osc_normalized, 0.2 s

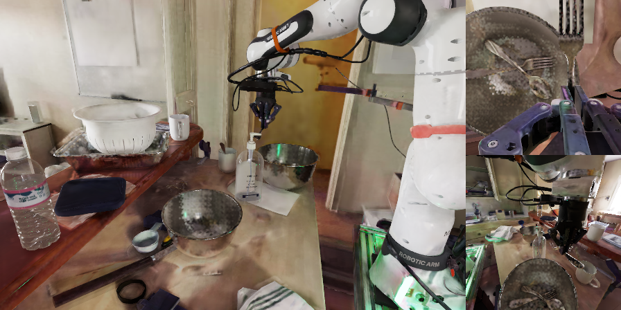R 489 -347 246, -3 -2 -100, 98 -18 -3, 11. Camera 211 644 528, 35 -86 -38, -92 -39 3

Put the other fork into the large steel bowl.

[-0.255, -0.133, -0.172, -0.001, -0.005, -0.018, 0.99]
